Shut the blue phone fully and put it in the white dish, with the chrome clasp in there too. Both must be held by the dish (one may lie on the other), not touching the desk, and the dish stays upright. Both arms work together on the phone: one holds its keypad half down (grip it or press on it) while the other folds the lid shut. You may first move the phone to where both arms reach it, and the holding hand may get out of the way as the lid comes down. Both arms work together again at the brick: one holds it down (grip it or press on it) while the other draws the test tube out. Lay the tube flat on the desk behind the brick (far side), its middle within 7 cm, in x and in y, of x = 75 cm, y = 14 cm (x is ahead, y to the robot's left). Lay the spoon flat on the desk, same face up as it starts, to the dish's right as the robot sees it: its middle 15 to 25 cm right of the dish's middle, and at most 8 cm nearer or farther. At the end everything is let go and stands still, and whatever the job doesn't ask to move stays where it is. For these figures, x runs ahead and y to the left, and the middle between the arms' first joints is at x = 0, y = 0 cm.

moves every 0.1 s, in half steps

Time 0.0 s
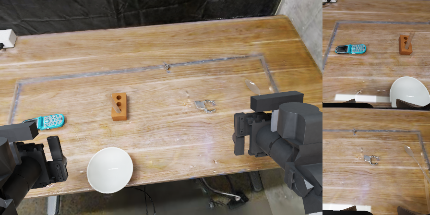C560 R550639305495571570599496511073 L430639289491570570599499514074

R484494516501500506460 L500512500496500499500
R465486531500500514460 L500522498492500499500
R443498544495502523460 L500522500494500499500
R426522548487502531462 L500522500494500499500
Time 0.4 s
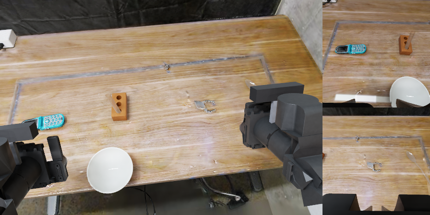C560 R546635310491568572599501511008 L430639289491570571599499514074

R426538538482502530484 L502522500494500499500
R422540535479504533500 L508510511496502497500
R418532538481504536500 L515496522500502498500
R413532542482506538500 L523484536505504497500
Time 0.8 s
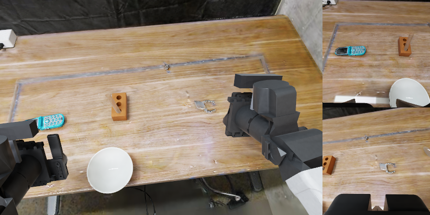C560 R535639317482571568598516509000 L431638291491569572599499513074

R411536542480504538500 L530492547503506496480
R409538539478504537500 L531508551499506494480
R411536540476504537500 L533524551495506493493
R409536539476504539500 L535528552493506493507
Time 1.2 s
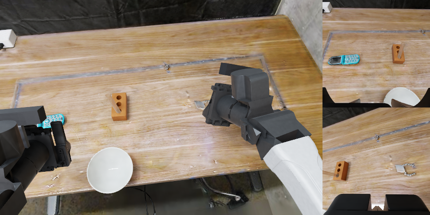C560 R522642324471572563594533506000 L435636299495567574600497509055

R409536539478504539500 L536524556495508495500
R410538537476504539500 L538522558497508495500
R410542533474504537500 L538524558495508495500
R410542535474504537500 L538526556493508493500
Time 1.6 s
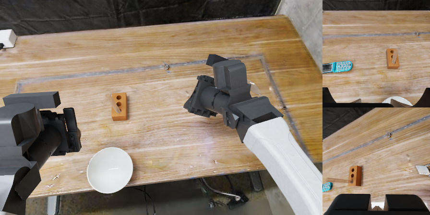C560 R510644332460570559587549501000 L440636308499566575600496505053

R412542534474504537500 L538526556495508493500
R412542534474504537500 L540528556495510493500
R412544534474504537500 L544530557495510493500
R412546532474504537500 L544532557495510493500
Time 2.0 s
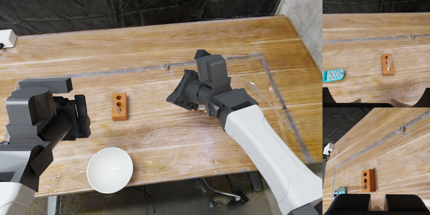C560 R497647340449565556577564496000 L445637317503566575600495501053

R413548530472502536500 L544534555493510493500
R413552530470502536500 L543536555493512493500
R415552530471502534500 L543538555493512493500
R415554530471502534500 L543542555495512495500
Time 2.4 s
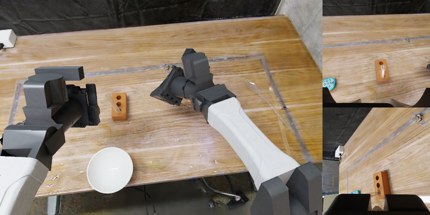C560 R485651347439560552565576490000 L449639326508565575600493496053

R415556530470502536500 L542546557495512495500
R419556527471502534500 L541546552492514497500
R444552512474502525500 L531542535492510497500
R452550509475502521500 L528542528492510497500
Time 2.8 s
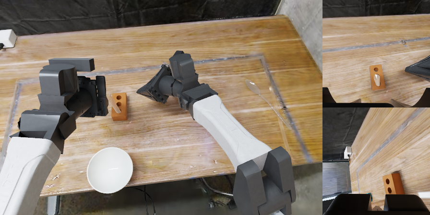C560 R475655352431553549552584483000 L453641333512565575599491492053

R454544511479500519500 L526540526494510499500
R453544515481500519500 L526540530494510499500
R458552508480500515500 L525544526492510499500
R465554501480500511500 L521542519492508499500
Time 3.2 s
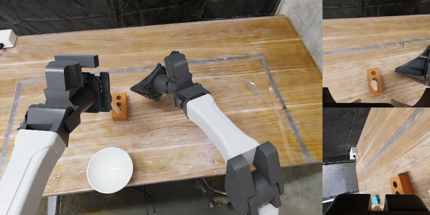C560 R470655356427548548544587480000 L455643337514565575599490490053

R472550500480498509500 L520540517494508499500
R480546497483498506500 L515540508492506501500
R489546494486500502500 L508542501490506501500
R494550489486500500500 L503544496490504501500
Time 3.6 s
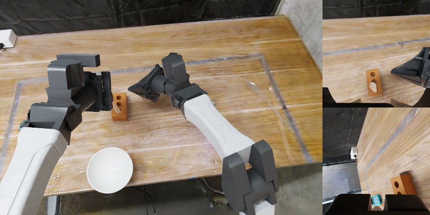C560 R468656356425547547541588477000 L456643338515564575599490489053

R496554487486500498500 L499548494488502500500
R496558485484500496500 L495550491488502500500
R498560484484500496500 L497550492488502500500
R498558484484500496500 L501550490488502500500
R498560484484500496500 L499550490488502500500
R498560484484500496500 L499550490488502500500
R498560484484500496500 L499552490486502502500
R498560484484500496500 L499552490486502502500
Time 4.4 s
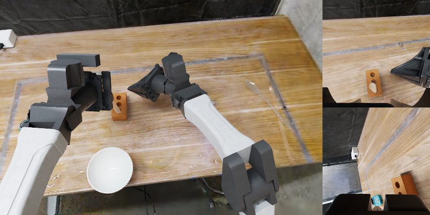C560 R468656356425547547541588477000 L456643338515564575599490489053

R498558484484500496500 L499552490486502500500
R498550488486500496500 L499552490486502500500
R497536493490500499500 L499552490486502502500
R499532496492500499500 L499552490486502502500
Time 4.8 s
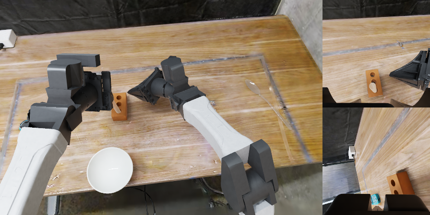C560 R468659355426549546542587475000 L456643338515564575599490489053

R501532496492500497500 L499552490486502500500
R501534496492500497500 L499552490486502500500
R501532496492500497500 L499552490486502502500
R501532496492500497500 L499552490486502502500
R501534496492500497500 L499550490486502500500
R501532496492500497500 L499552490486502500500
R501534496492500497500 L499552490486502500500
R501534496492500497500 L499552490486502502500
R499534496492500497500 L499552490486502502500
R500500500500500500500 L500500500500500500500
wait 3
R493512507 L503532505494500501500
R486522514 L507562509488502500500
R484524516 L504570511486502502500
R475548519496500499500 L512580526486502502500
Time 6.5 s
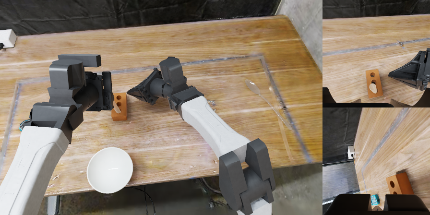C560 R466661356425549545542587474000 L456646339515565575599490489053

R469566522494500497500 L520578543490504501500
R466570525 L523578548492504501500
R469568522 L524578540492504501500
R477550519 L522574528490504501500
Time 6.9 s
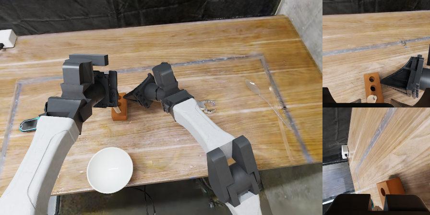C560 R461672358425551543543586472000 L458654346515566573599490488053

R483536520 L517568525490504501500
R487524520 L513560524492502501500
R489520519 L513552522494502501500
R491520517 L512548516494502501500
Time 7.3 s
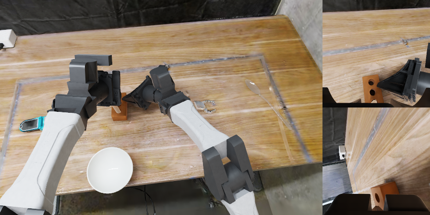C560 R460676359426551543543586472000 L459658350516567573599490488053

R492518513 L512546512494500501500
R495512509500502502500 L505540505494500501500
R497506508 L502534500492500501500
R497504506 L496530497492500501500
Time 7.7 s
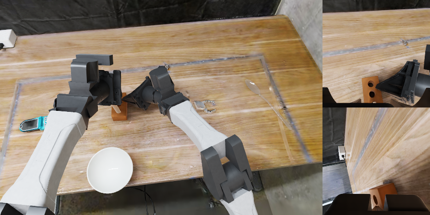C560 R460677360426551543543586472000 L459658350516566573599490488053

R499504504 L493526495494500501500
R500506500498502500500 L491528493492500501500
R500506500 L495530491492500501500
R500508500 L495530493492500501500
R500506500 L495530491492500501500
R500508500 L495530491492500501500
R500508500 L495530491492500501500
R500508500 L495530491492500501500
R500508500 L495530491492500501500
R500508500 L495528491492500501500
R500508500 L495528493492500501500
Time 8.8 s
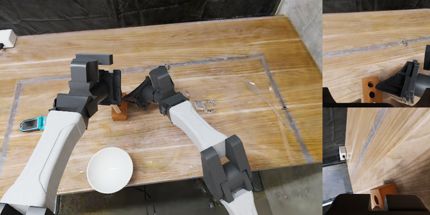C560 R459677360426551543542586472000 L459658350516566573599490488053

R500508500 L495528493494500501500
R500506500 L497526493494500501500
R502506500 L497526493494500501500
R502506500 L497526495
R502506500 L497526495
R502506500 L497526495494500501500
R502506500 L497526495494500501500
R502506500 L497526495
R502506500 L497526495
R502506500 L497524495
R500506500 L497526495
R500506500 L497526495
R500504500 L497526495
R500504500 L497526495
R500506500 L497526495
R500504500 L497526495
R500504500 L497526495
R500504500 L497524495
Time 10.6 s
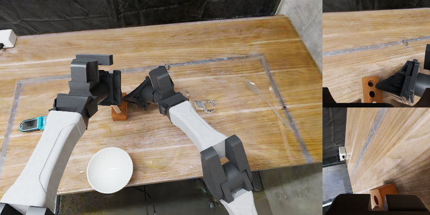C560 R459677360426551544542586471000 L459658350516567573599490488053

R500504500 L497524495
R500504500 L497520495
R500504500 L499518496
R500504500 L498516498
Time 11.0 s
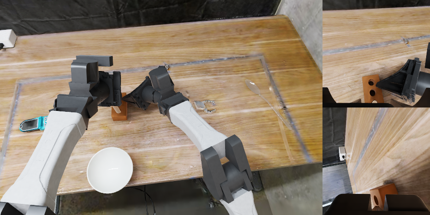C560 R459677360426551544542586471000 L459659350516567572599490488053

R500504500 L498514498
L498514498
L498514498
L498514498
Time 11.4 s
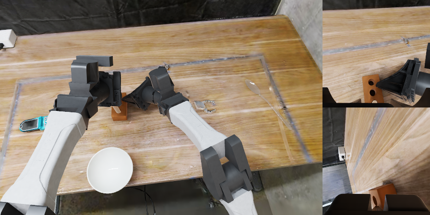C560 R459678360426551543542586471000 L459660350516567572599490488053

L498514498
L498514498
R502520498496500497505 L499542494490500501495
R503542494494500497500 L497568490486500502495
R503546494494500497500 L497560490486500502490
R503552494494500497500 L499538494492500501490
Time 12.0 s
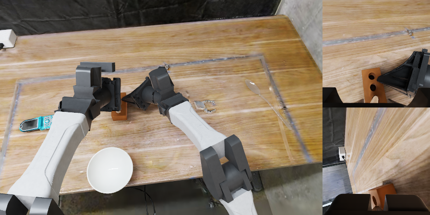C560 R459678360426551544542586471000 L459668348515572567599490489039

R505556493493500495500 L500508500498500500490
R505558491493500495500 L500494502502500500490
R507558491493500493500 L500492502502500500495
R507560491491500493500 L500492502502500500490
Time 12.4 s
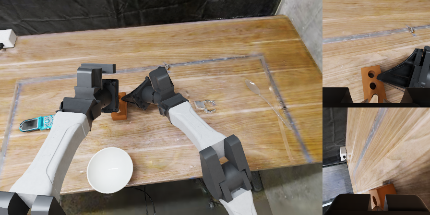C560 R459678360425550544541587472000 L459669348515573567599490489024

R508562489491500493500 L500492502502500500490
R508562489491500493500 L500492502502500500490
R508564489491500493500 L501468510506500499493
R508564489491500493500 L501444518510500497495
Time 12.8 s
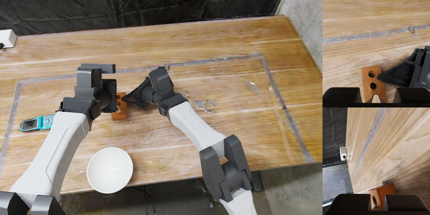C560 R459678360425550544541587472000 L458669348515573567599490489013

R508566489491500493500 L501428518510500497493
R508566489491500493500 L501416518512500498495
R508568489491500493500 L499414518512500498495
R508568489491500493500 L498412514510500497505
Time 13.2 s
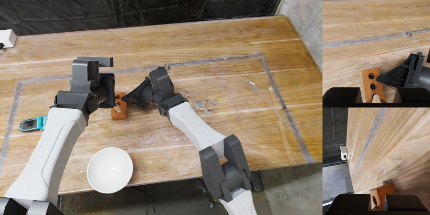C560 R459678360425549544541587473000 L458661348515573567599490489013

R508570487491500493500 L495410519512500498500
R510572487489500492500 L492414525514500498500
R510564487489500490500 L486432540518498501500
R510556487489500490500 L478450551522496501500
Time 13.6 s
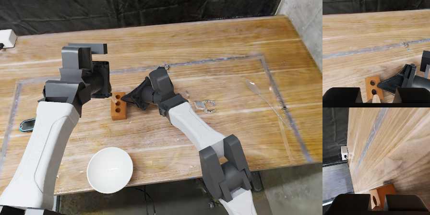C560 R459678360424548544540588473000 L456650351514569571599491490013

R508526489493500493500 L474484553520496503500
R507496493495500493500 L472506551516494504500
R507472495499500496500 L474518543512494504500
R516444498507498495500 L476522541512494504500
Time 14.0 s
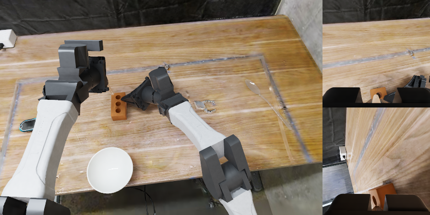C560 R459678360425550543541586470000 L453651359512563577599492491013

R526418502515494496500 L476524541514494504500
R532394505521492495500 L472530536510494503500
R551396499531484492500 L468542542509492505500
R575398499538478489500 L464544549513490506500
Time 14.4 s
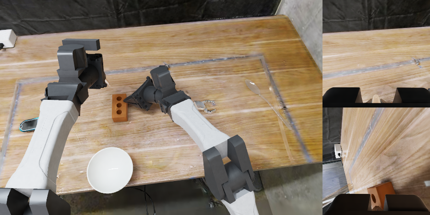C560 R463677358427555540548584473000 L449654366510555583599493492013

R569404498535480493500 L472536536509492505500
R574414493538476491500 L473538534509492505500
R575426485540468488500 L469538544516490504500
R580432477545462484500 L466544552519490505500
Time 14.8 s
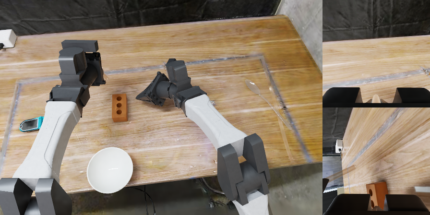C560 R474673357427555539556582488000 L445657374507546589600496494013

R588430481551460483500 L461558547516488504500
R593426483553458483500 L460540555519488505500
R591424483553458482500 L462510563528488504500
R561426487544466488500 L473492547522492503500
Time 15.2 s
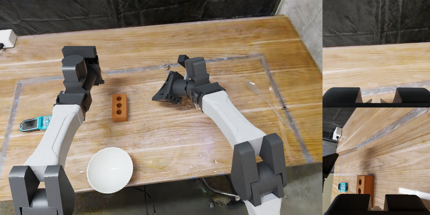C560 R489672355426557536564576511000 L440666383502536593600497498013

R559430486546466489500 L476482543522492503500
R565434485546464487500 L475474547526492504500
R577432483551460485500 L477474545526492504500
R592428493555460484500 L479488531516492502500
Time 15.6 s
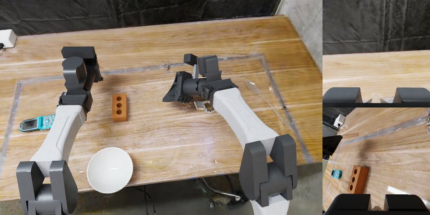C560 R499672352425559531567568531000 L437667388500527596600498500013

R595424498559460482500 L485490520510494503500
R591420499563458483500 L489478517510494501500
R586414507567456484540 L492466515512496502500
R583406512569456482540 L494460513512496502500
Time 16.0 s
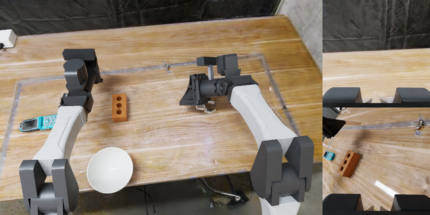C560 R514673349426562527565556551022 L437669389499528596600499501013

R584414522571456482540 L494462513510496501500
R585430527569456484529 L494464511510496501500
R561440525556466488514 L494464511510496501500
R557464523550468489505 L495470509508496501500
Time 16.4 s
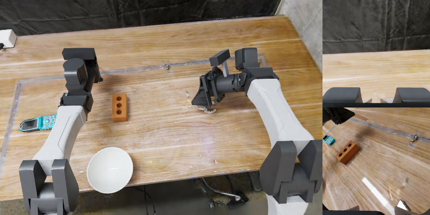C560 R527669350427562527559537572063 L436669389499527596600499501013

R560492515542466488500 L495470509508496501500
R551500511536470489500 L497470510508496501500
R566502516540470488500 L495470509508496501500
R573494515542470486500 L495470509508498501500
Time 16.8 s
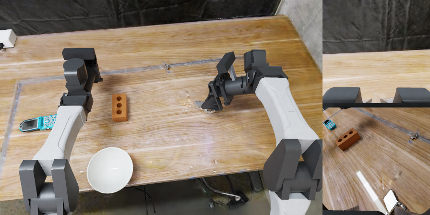C560 R536673348427565524550526583063 L436669389499527596600499502013

R558482517540474490500 L497470510508498501500
R553480522542474488500 L497470510508498501500
R546482519536476489500 L497470510508498501500
R544486517534478489500 L497470510508498501500
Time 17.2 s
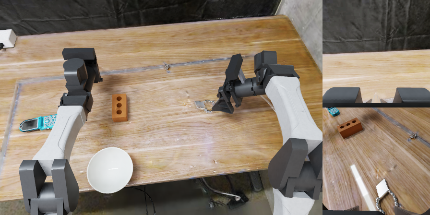C560 R544674348429566523541512590063 L436668389499527596600499502013

R540488518529482492500 L497470510508498501500
R538486516527486494500 L497476510508498501500
R532486515523488493500 L497486506
R528486514521488495500 L497496504
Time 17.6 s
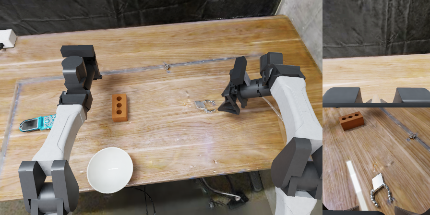C560 R549675348429567524535504593063 L436665390498524597600500502013

R515486508517490496500 L498496500
R505486509514494498500 L500492498
R497484506510496499500 L501488496
R494486501506498501500 L503486494
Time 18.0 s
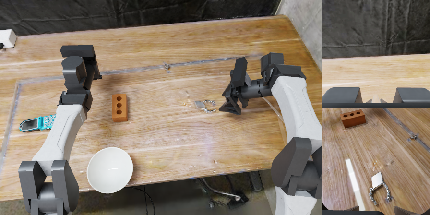C560 R550676349429567524533501594063 L436665390498524597600500502013

R496486499 L503486494
R498486500 L503488494
R500484500506498501500 L503488494
R500484502506498501500 L503488494
R500482502506498501500 L503488494
R500482502506498501500 L503488494
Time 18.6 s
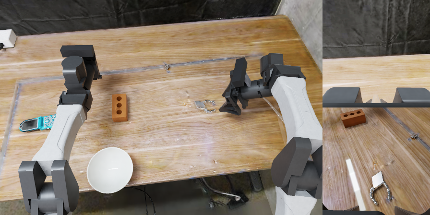C560 R550676348429567524533502594063 L436665390498524597600500502013

R500482502506498501500 L503488494
R500482502506498501500 L503484494
R502482502508498501500 L505476497
R500482502508498501500 L504474499
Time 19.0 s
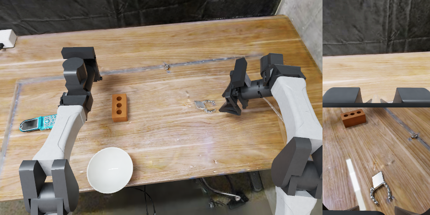C560 R549676348429567523533502594063 L436667390497525597600500503013

R500482502506500501500 L504472499
R500482502506500501500 L504470499
R502482502506498501500 L504470499
R500482502506498501500 L504470499
R495482509510498499500 L503442490510502499509
R487480518512496500500 L505412482514502498500
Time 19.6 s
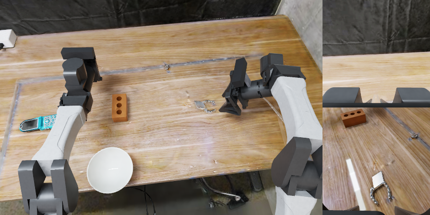C560 R549676349429567524533501594063 L436666389497524597600500503013

R487480516510496499500 L504414484514502498500
R470484524512494500500 L505448479512502500500
R458488536516492500500 L504498470506502499500
R444508538514488500500 L505554464
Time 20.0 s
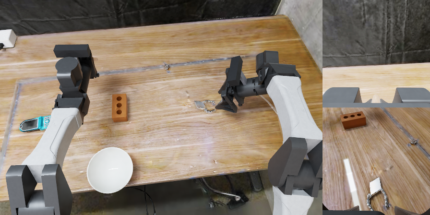C560 R545676352429566524529496596063 L436656386497515599600500503014

R437522533508488501500 L505584466492502499500
R446526526506490501500 L504594474490502499500
R458522524506494501500 L505586482490502499500
R471512522506498501500 L503574490494502499500
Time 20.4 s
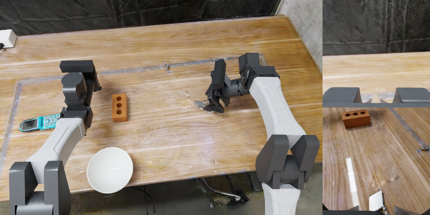C560 R536682354427566520523497597063 L436668381497518598600500503014

R481512517504500503500 L505586495492502499500
R484514510500500502500 L505602495488502498500
R488520502 L503616494484502498500
R488520502498500502500 L503626492482502497500
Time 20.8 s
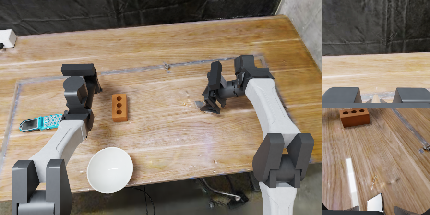C560 R534686355427565520523497597063 L436672381497517598600500503014

R488518496 L503622490482502497500
R491520493494500501500 L503608492484502498500
R493520493494500501500 L503608490482502497500
R491520495 L505612495482502497500
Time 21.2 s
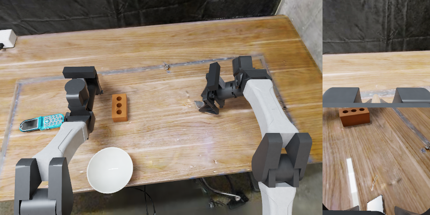C560 R534687355427566519523497597063 L436673382497516599600500503014

R490520497 L505616497482502497500
R488520496 L504618501484502498500
R490520497 L504618499482502497500
R493518495 L505614497482502497500
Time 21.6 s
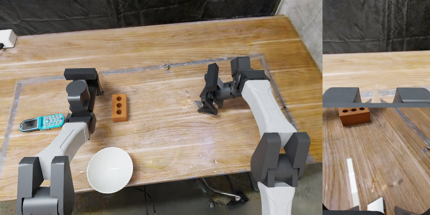C560 R533688355427565519523498597063 L436676382497515599600500503014

R495516495 L505604497482502497509
R496514497 L505590495484502498500
R496512497 L505582493484502498500
R496510497 L503578492484502498500
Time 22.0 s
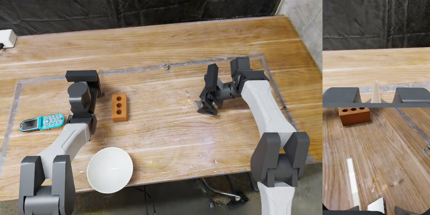C560 R532689354427565518523498597063 L436679382497517599600500503014

R496510497 L505576493484502498500
R496510497 L505576493486502498500
R496510497 L505574493486502498500
R496510497 L503574492486502498500
R496510497 L503574492486502498500
R496510497 L505574493486502498500
R496508497 L503574492486502498500
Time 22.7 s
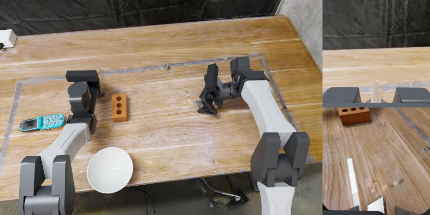C560 R532689354427565518523498597063 L436679382497517598600500503014

R496508497 L503574492486502498500
R496508497 L505574493486502498500
R498506500 L505574493486502498500
R498506498 L505574493486502498500
R498506500 L505574493486502498500
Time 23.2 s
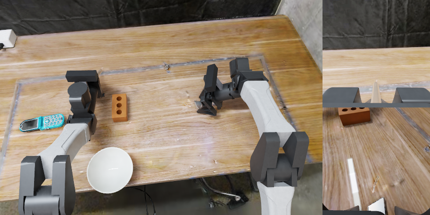C560 R532689354427566518523499597063 L436679382497517598600500503014

R498504500 L503574492486502498500
L505568495486502498500
L503550494490502499500
L502524498
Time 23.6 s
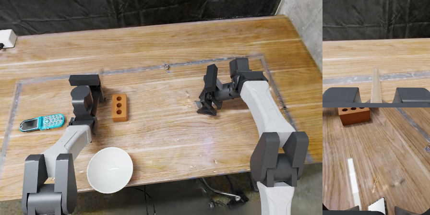C560 R532690354427566518523499597063 L436687381497523597600500503015

L502510500
L502508500
L502508500
L502508500
L502508500
L502508500
L502508500
L502508500
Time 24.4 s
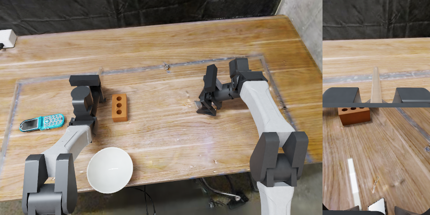C560 R532690354427566518523499597063 L436688381497523597600500503015

L502504502
hold
L502496502
L502492502
